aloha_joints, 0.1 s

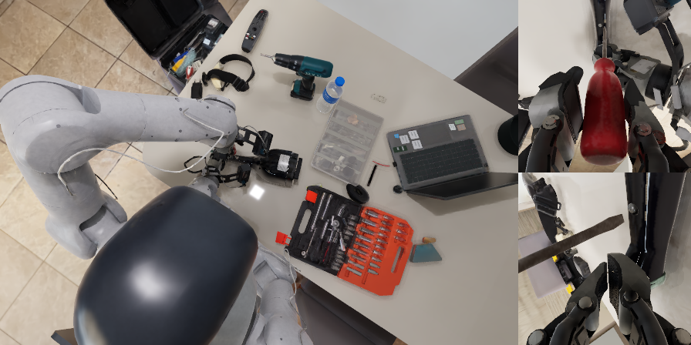R joints -61 -97 10 -87 50 20 -73, 344 190 49, 80 24 -55, -52 -15 -84, 0. L joints 109 83 -112 -117 -36 -22 -30, 339 134 203, 5 -5 -100, -95 -32 -3, 33. Camera 199 -61 1086, 14 10 -99, 56 -83 0
[1.894, 1.452, -1.960, -2.046, -0.632, -0.386, -0.520, 0.27, -1.069, -1.700, 0.178, -1.512, 0.867, 0.342, -1.268, 0.00]

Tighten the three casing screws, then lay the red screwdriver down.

[1.878, 1.482, -1.935, -2.050, -1.134, -0.102, -0.630, 0.00, -1.074, -1.697, 0.179, -1.508, 0.876, 0.352, -1.268, 0.00]
